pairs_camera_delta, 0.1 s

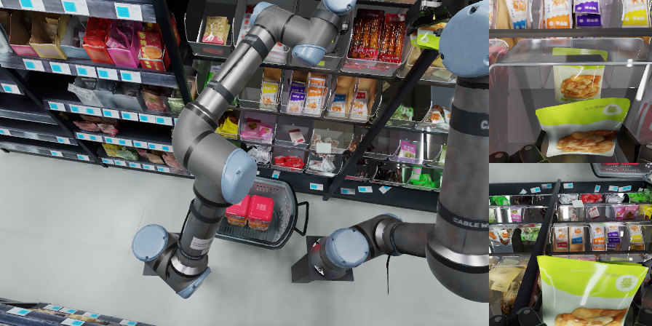R 395 -280 581, 8 -1 100, -99 -15 8, 77. L 260 -443 920, 12 -20 97, -98 -14 10, 76. Camera 1775, -1 -47 -88

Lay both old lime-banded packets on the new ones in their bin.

R: position x=+0 y=+0 z=+0 grip=-1 | L: position x=+2 y=-4 z=+20 rotation rx=+1.2 ry=-0.2 rz=-0.4 grip=-1
